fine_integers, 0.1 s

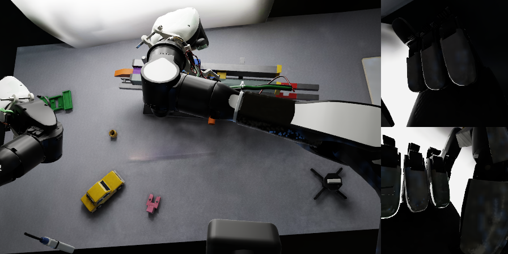R 479 136 207, 2 51 -86, -100 0 -2, 16, tips 48 94 68, 50 53 72, 23 76 8, 36 74 -7, 49 74 -22. L 371 483 166, 51 -6 -86, 49 84 23, 30, tips 27 -107 64, 26 -52 67, 13 -81 2, 28 -79 -10, 44 -78 -23. Camera 142 22 852, 28 12 -95, 7 -99 -11
47919,13622,20709,-19152,19067,5110,1619,4812,9396,6754,4978,5255,7188,2319,7568,826,3571,7439,-718,4888,7449,-2219,37139,48275,16636,7467,24951,1208,2961,2667,-10688,6395,2623,-5177,6650,1278,-8067,249,2833,-7934,-1026,4408,-7801,-2298

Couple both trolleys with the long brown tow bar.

47813,13467,20194,-19526,19341,4831,0,4815,9402,6753,4978,5250,7190,2325,7569,831,3570,7439,-718,4888,7449,-2220,37144,48290,16655,7464,24945,1215,3529,2668,-10626,6386,2621,-5243,6632,1280,-8068,252,2840,-7934,-1016,4408,-7801,-2299
